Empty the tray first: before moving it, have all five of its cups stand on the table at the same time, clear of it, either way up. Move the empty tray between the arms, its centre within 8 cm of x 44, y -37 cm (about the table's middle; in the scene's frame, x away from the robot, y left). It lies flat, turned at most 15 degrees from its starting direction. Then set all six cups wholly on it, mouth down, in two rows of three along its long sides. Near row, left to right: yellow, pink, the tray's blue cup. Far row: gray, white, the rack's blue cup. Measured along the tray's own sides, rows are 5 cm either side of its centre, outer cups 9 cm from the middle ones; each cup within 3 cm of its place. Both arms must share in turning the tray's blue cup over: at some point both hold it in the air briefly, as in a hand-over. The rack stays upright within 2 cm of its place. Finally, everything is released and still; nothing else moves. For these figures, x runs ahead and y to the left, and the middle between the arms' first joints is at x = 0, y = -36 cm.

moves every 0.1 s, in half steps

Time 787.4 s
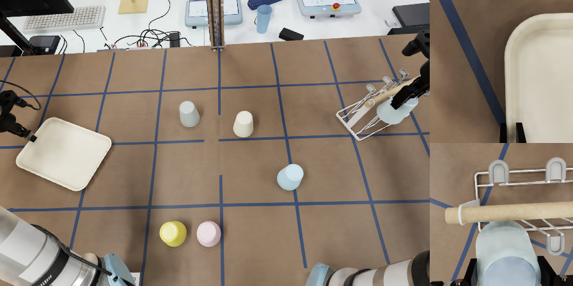C566 R626651345499600500591501542061 L311695345500600500593500463010

R498448499 L515496497
R498446499 L515496497
R498446499 L515496497
R497458501 L513496498
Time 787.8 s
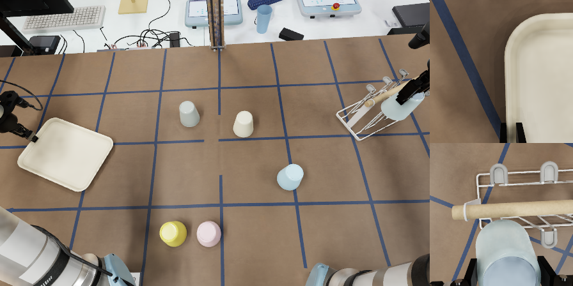C566 R626645345499600500591501542061 L312695344500600500593500463010

R489462499501502498490 L518496496
R481464497501506498490 L524496493
R478470495500508500490 L526496494
R473476492500510500490 L532496492
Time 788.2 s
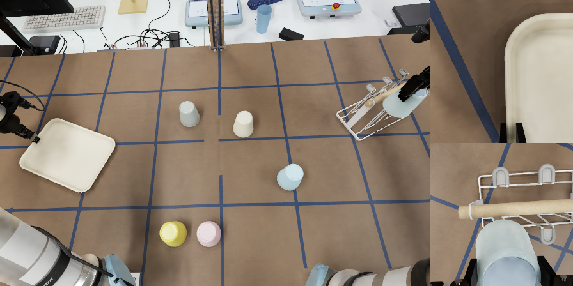C566 R624641345500600500591500540061 L315695343500600500593500463010

R468482492500512500490 L535496490
R465488490500514500490 L541498488500498500490
R460494490500514500490 L543498487
R457498488500516500490 L546498486
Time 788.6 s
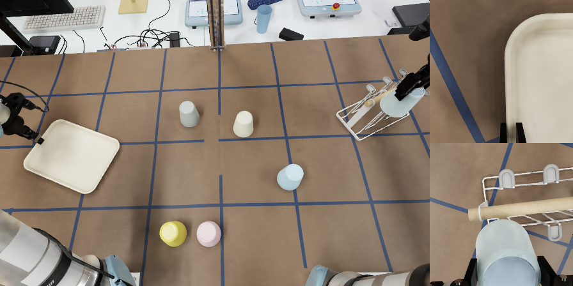C566 R620639344500600500594500535061 L319695342500600499593500464010

R457498488500516500490 L548496487
R457498488500516500490 L549496486
R458498489500516500490 L546496486502498501490
R458498489500516500490 L546496486
